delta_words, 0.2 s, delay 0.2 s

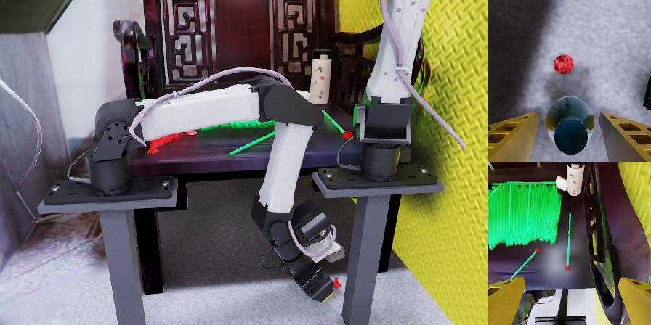R 254 -18 890, -5 87 50, 100 1 8, 94. L 169 612 706, 48 85 19, 40 -2 -92, 61. Camera 638, 0 39 92, 100 0 0

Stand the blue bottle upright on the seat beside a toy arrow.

R right 0 tipaway 0 L right 5 away 2 tipaway 0 close 40
